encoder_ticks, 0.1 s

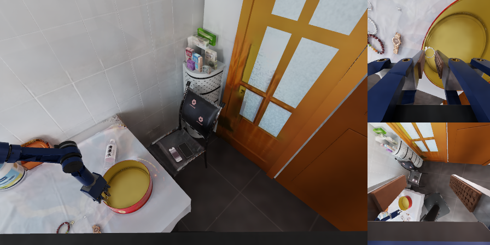R joints 98 -44 -148 -57 -145 -83, 247 -510 760, 55 0 -84, -54 -76 -36, 75. L joints 46 48 -81 111 -41 54, 319 387 143, 1 0 -100, 95 -32 1, 19. Torso joints 387. Base. Camera 26 1 1013, 66 1 -75, 0 -100 -1
3160,1548,367,1401,399,1107,75,2566,2590,1129,3306,1585,2660,19,387,0,0,2048

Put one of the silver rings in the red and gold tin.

3160,1548,367,1401,399,1107,75,2567,2617,1163,3305,1588,2679,15,387,0,0,2048
